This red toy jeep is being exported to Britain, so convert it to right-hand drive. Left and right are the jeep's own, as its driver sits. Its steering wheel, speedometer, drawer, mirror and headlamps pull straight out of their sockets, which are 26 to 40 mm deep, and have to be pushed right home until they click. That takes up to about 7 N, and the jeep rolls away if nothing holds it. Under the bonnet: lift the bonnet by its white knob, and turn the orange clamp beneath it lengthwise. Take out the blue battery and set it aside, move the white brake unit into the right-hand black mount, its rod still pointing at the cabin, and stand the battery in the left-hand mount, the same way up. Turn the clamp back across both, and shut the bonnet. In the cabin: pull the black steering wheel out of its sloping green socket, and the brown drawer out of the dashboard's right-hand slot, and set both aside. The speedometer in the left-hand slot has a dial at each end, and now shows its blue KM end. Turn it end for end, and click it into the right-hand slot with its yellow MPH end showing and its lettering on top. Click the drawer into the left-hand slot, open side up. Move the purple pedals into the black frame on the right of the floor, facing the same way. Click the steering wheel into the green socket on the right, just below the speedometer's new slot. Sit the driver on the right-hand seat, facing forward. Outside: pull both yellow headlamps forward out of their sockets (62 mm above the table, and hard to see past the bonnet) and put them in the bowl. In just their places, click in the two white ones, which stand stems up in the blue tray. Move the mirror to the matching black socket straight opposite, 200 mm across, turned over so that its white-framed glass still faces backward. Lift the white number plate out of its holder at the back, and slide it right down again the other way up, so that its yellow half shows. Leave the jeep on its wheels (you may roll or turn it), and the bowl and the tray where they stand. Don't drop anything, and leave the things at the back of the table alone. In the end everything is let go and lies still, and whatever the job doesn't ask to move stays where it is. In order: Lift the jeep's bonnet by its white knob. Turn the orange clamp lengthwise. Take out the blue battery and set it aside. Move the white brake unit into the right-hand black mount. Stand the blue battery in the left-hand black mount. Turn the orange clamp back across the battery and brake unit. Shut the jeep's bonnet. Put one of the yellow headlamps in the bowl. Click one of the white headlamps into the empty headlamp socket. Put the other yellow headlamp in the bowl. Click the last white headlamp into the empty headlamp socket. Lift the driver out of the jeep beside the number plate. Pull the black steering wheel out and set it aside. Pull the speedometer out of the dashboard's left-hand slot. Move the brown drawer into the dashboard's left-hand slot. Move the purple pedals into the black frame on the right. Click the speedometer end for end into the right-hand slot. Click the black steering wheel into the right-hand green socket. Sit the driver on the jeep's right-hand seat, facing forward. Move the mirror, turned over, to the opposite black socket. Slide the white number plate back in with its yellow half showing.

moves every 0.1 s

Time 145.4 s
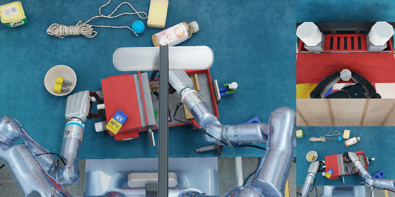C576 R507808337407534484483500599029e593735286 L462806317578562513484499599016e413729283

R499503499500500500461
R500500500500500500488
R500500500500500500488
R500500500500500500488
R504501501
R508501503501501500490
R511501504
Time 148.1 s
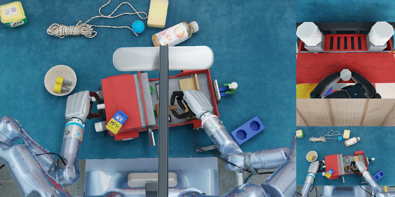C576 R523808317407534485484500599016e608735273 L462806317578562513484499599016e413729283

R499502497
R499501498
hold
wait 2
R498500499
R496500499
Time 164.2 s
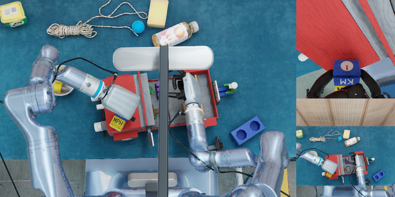C576 R516798338406500535535499594057e589754273 L482792310485594469590500457039e438702298

L511489514501480499490
L511489514501480500490
L511489514500481500490
L511488514500481500490
L511488514501480500490
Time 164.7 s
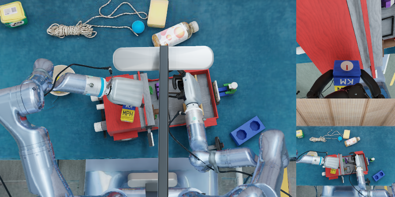C576 R516798338406500535535499594057e589753274 L487788316495594467599501487039e436691295

L511488514501480500490
L511489514500480500490
L511490514499481499490
L511490513499481499490
L510491514500480500490
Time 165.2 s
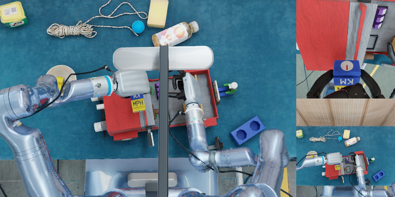C576 R516798338406500535535499594057e589753274 L492783323507594468598500521039e434682291

Re499496505 L510491513499480500490
Re499496505 L510493512499480499490
L511494512499480499490
L511496511498480499490
L512498512498481499490
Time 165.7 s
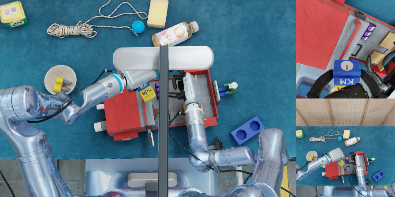C576 R516798338406500535535499594057e589753275 L497780331518594473583500556039e439678290

L512502511499480499490
L512503512500480499490
L510506511499481499490e534506504
L510507512499481499490
R511502491499500502500 L511510511499482499490
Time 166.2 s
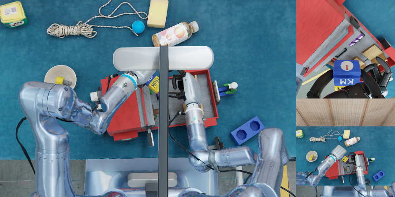C576 R517798338406499535535500594057e589752275 L502783337527594479559501580039e456680292

R518504483498500504500 L510510511500484500490
R519506484498500503500 L507508508501488500490
R508495494500500500508 L506507506501491500490
R502487502501500498508 L504507506500493500490
R499485505 L504505505500494500490
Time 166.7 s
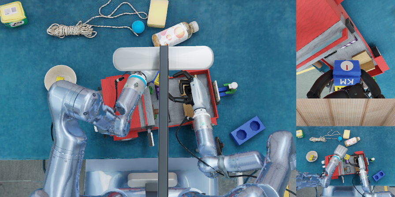C576 R522796334406498535535501594057e595750273 L505787340531594485544501590039e468685292

R500489505 L503504504501495500490
R500491504500500499500 L503503503501496500490
R500492503 L502503503500497500490
R500492503 L503502504500497500490
R500492503501500499500 L503503503500497500490
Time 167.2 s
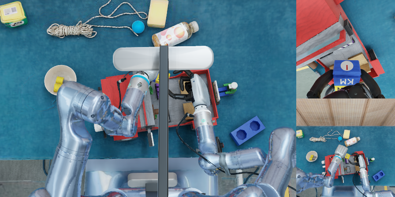C576 R522792336406499535535501594057e595748274 L506789342531594487538501593039e471687292

R500492503 L503503502500497500490
R500495502 L502501502
R500498501 L501499502
L501499501
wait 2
R491499503
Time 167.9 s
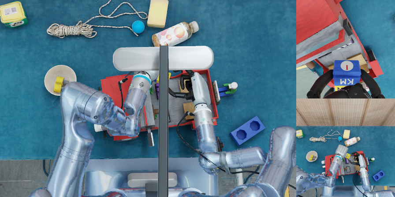C576 R522790336406499535535500594057e595748275 L506790342531594487536501593039e473687292

R483500505500501501500
R482500504
R486501503
R493500503500501500460
R497500501500501500460
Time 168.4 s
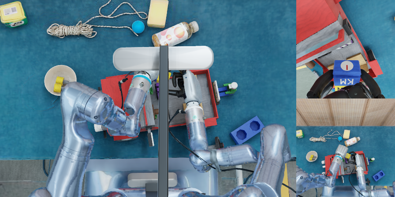C576 R516790338407499537537500593042e589750277 L506790342531594487536501593039e473687292

R500500500500500500461
R499501499500500500466
R499501499500500500466
R500500499500500500466
R500500500 L500500500501500499519
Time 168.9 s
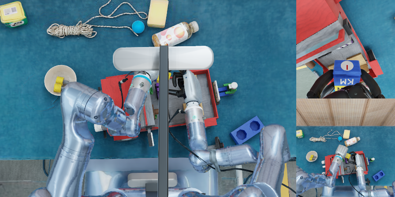C576 R516790338407499537537500593039e589751277 L506790342532594487536501593040e473687292

L500500500501500499519
R499501499 L499500500500500500515
L499501499499500500505
hold
hold
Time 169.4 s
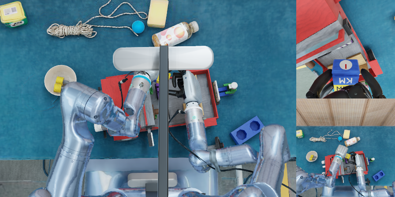C576 R516791338407499537537500593039e589751277 L506790342532594487536500593046e473688292

hold
R500505501 L500488500
R500510501 L500475500
R509514502502492500490 L497483497500501492500
R518515505504484500490 L492499491499502484500
R520515506504481497490 L479511485498501482500
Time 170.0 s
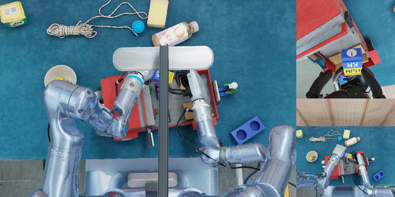C576 R520796340403496524524497597039e595746276 L504785340546588487536495593046e462686294

R509512501502480497490 L474509486499499481500
R501511498500482498490 L468510485499497484496
R499512497500484497490 L466510484498496487500
R498511497500486498490 L470509485498495489500
R498514497499488497490 L470508486499494491500e464527499
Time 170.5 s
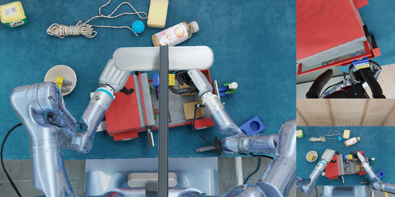C576 R521801339400497497497497600039e600738279 L489788333568573490527488595046e442700298

R496517496498488497490 L468509485499493491500e465527497
R495518495498488497490 L465509485498492492500
R496513496499491497490 L477507489498495495500
R497506497500496498490 L478507489498494496490
L473508487498491495490
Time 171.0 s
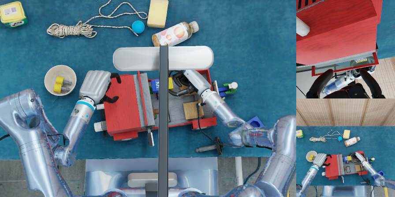C576 R520807338401500484484500599039e598737281 L475791328577564498514487598040e429710295

L466511484497489496495
L478507489497493497500
L479509488496492498500
L477511486496490498500e482515489
L475513485495489498500e482516488
